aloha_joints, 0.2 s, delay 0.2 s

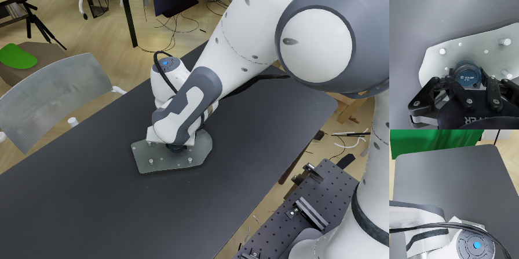R joints -11 26 13 -129 -12 153 59, 529 29 48, -2 0 -100, 75 66 -2, 61. Camera 132 292 781, 45 -39 -81, -66 -76 0
[-0.192, 0.452, 0.231, -2.254, -0.204, 2.670, 1.033, 0.70]

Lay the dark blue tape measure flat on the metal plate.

[-0.183, 0.476, 0.222, -2.247, -0.214, 2.706, 1.043, 0.24]
